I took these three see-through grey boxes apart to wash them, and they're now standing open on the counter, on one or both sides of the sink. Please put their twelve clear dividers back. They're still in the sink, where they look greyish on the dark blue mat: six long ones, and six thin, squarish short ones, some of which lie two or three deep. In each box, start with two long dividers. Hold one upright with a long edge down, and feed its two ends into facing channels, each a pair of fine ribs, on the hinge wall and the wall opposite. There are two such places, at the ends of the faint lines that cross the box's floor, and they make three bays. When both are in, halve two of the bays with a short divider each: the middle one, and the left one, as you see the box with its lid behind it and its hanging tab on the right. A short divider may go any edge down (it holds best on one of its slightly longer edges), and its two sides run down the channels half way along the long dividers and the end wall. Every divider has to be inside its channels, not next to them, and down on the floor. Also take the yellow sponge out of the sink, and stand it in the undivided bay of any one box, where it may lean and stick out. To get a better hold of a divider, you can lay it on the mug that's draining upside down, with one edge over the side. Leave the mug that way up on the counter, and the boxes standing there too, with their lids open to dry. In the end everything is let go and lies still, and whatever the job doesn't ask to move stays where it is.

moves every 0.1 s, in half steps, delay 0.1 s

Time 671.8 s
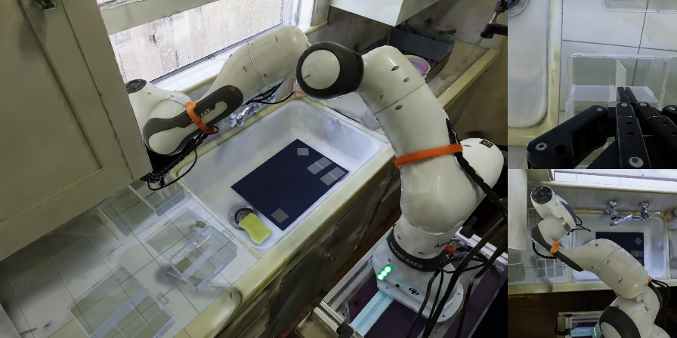C546 R428694418501600498435499424001e539586401

hold
hold
hold
hold
R496500498
R496500498
R496500498
R496500498
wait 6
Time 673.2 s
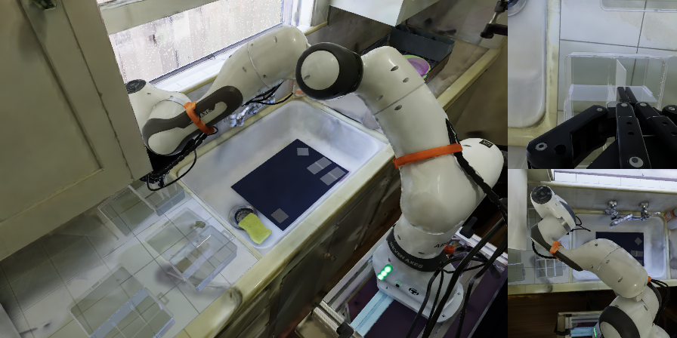C546 R427694417501600497435498424001e538586401

hold
R502502502
R502504502
R502504502
hold
hold
hold
hold
hold
R502504502
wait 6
R500504498
R502504498
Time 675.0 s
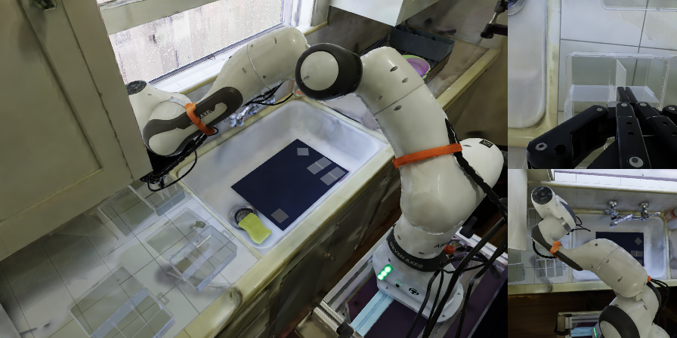C546 R427695418500600498435498424001e538587401

hold
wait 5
R502502496
R502502498
hold
hold
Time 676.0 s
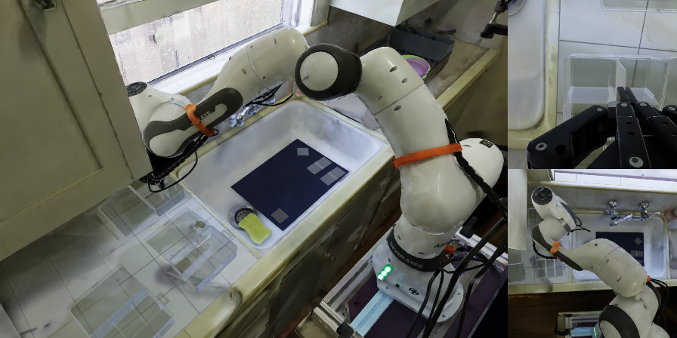C546 R428696417500600497435498424001e538587401

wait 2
R502500500
R502504500
R502506500
R500506500
R500508500
R498508500
R498506500
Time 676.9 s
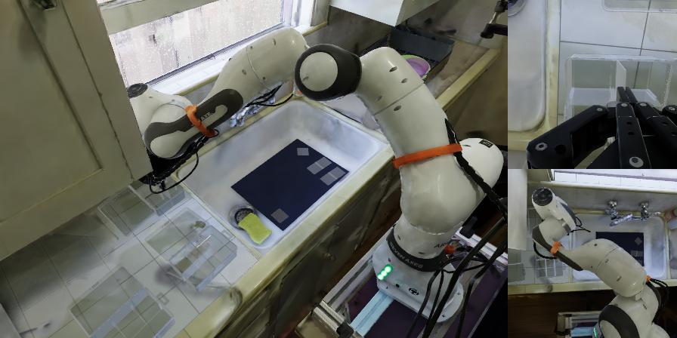C546 R428697417501600498435499424001e538587401

R498506500
R498504500
R498504498
R498504498
R498504498
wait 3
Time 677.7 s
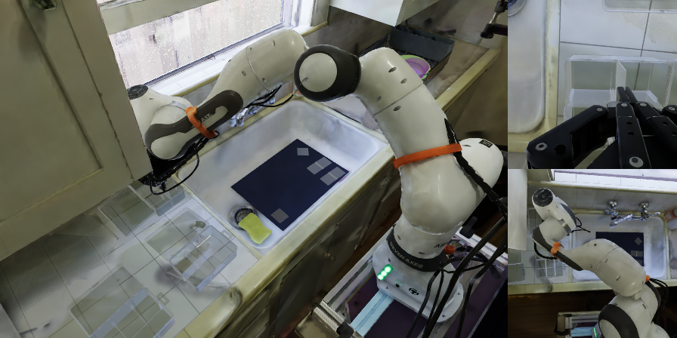C546 R428697417501600498435499424001e538587401

hold
hold
R498500500
R496502502
R496502502
R496502502
R496500502
R496500502
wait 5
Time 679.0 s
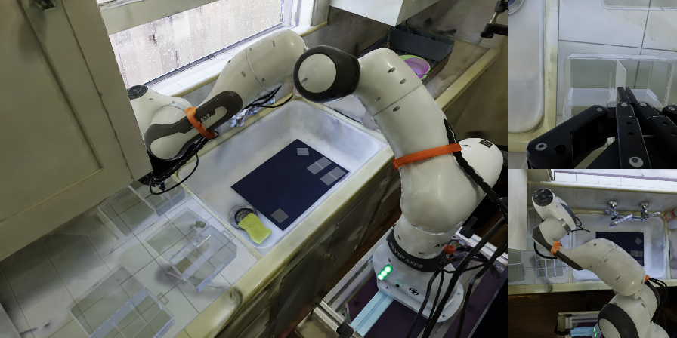C546 R427698418500600498434498425001e538588402

hold
hold
R504500500
R504500498
R504500498
R504500498
R504500498
R504500498
R504500498
R504500498
R504500498
R504500498
R504500498
R504500498
R504500498
hold
hold
hold
R502496502
R502496502
R502496502
R502496502
R502496502
R502496502
hold
hold
hold
hold
hold
hold
hold
hold
hold
hold
hold
hold
R500502500
R500504500
R500504500
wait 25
R496502500
hold
hold
hold
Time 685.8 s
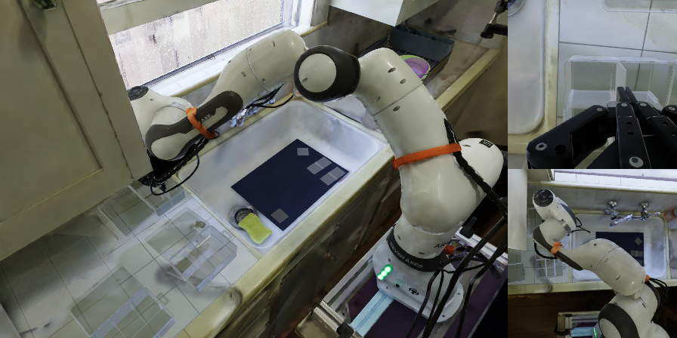C546 R428698417500600498435499424001e538588402

hold
hold
hold
hold
R498500502
R500504500
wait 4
